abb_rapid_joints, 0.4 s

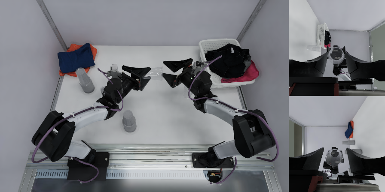R joints 22 84 41 41 -16 90, 373 -69 272, 79 62 -4, -3 -2 -100, 89. L joints -36 80 39 41 -2 -89, 340 21 275, 82 -57 -2, 2 -1 100, 59. Camera -150 36 951, 48 0 -88, 1 -100 0
T_ROB_R: MoveAbsJ [21.8,84.1,41.1,41.4,-16.0,89.7], vmax, fine, tool0;
T_ROB_R: g_MoveTo 88.6;
T_ROB_L: MoveAbsJ [-35.8,80.1,38.6,41.0,-2.0,-89.4], vmax, fine, tool0;
T_ROB_L: g_MoveTo 59.1;

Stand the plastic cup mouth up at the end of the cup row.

T_ROB_R: MoveAbsJ [28.1,83.8,41.5,41.2,-16.0,89.5], vmax, fine, tool0;
T_ROB_R: g_MoveTo 83.0;
T_ROB_L: MoveAbsJ [-35.8,80.3,38.4,41.7,-1.5,-89.3], vmax, fine, tool0;
T_ROB_L: g_MoveTo 57.4;
